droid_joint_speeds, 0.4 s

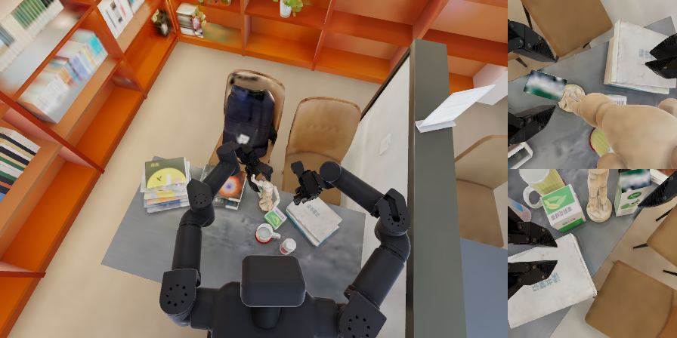R joints -97 -38 106 -84 -150 64 -53, 440 -161 161, 0 0 -100, 42 -91 0, 23. L joints -75 9 -89 -32 14 -20 -80, 517 23 114, -29 -38 -88, -80 60 0, 73. Camera 79 45 1292, 41 3 -91, 9 -100 1

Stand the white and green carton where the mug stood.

[0.00, 0.00, 0.00, 0.00, 0.00, 0.00, 0.00, 0.80, 0.01, 0.00, 0.00, -0.01, 0.00, 0.02, 0.00, 0.74]
